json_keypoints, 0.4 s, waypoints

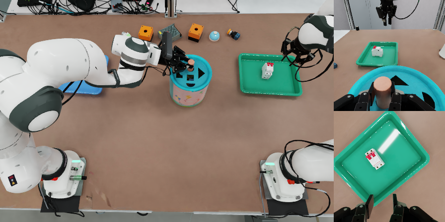R 452 -529 243, 0 0 -100, -69 -72 0, 38. L 442 -83 235, 2 -90 -43, -100 -1 -2, 30. Camera -98 3 1024, 36 2 -93, 1 -100 -2
{"right": {"points": [451.8, -528.9, 362.8, 471.9, -508.0, 242.7, 431.7, -550.2, 242.8]}, "left": {"points": [440.1, 25.0, 286.7, 417.4, -83.5, 234.4, 467.4, -82.7, 235.1]}}

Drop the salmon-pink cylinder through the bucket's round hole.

{"right": {"points": [452.1, -529.1, 362.8, 472.2, -508.0, 242.8, 431.8, -550.5, 242.9]}, "left": {"points": [441.1, 22.4, 280.3, 433.0, -85.7, 228.0, 453.0, -85.5, 228.4]}}
